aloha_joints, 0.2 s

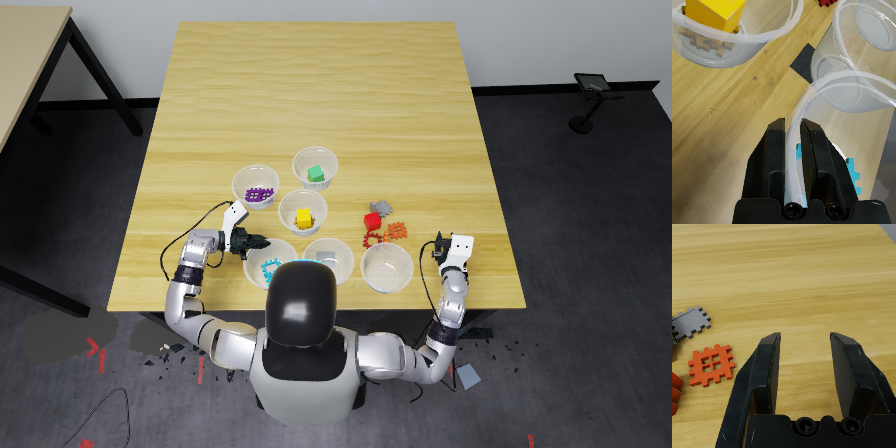R joints -11 -40 -36 -16 37 46 14, 330 -334 132, 96 -5 -27, -6 -100 -1, 29. L joints -42 60 -5 5 -41 56 -67, 300 143 105, 25 -81 -53, -76 -50 40, 9. Camera -119 -49 1028, 46 1 -89, 4 -100 1
[-0.731, 1.040, -0.092, 0.085, -0.717, 0.975, -1.166, 0.11, -0.185, -0.692, -0.629, -0.282, 0.652, 0.798, 0.238, 0.36]

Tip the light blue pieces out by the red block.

[-0.731, 1.044, -0.074, 0.084, -0.730, 0.974, -1.170, 0.04, -0.185, -0.692, -0.629, -0.282, 0.652, 0.798, 0.238, 0.37]
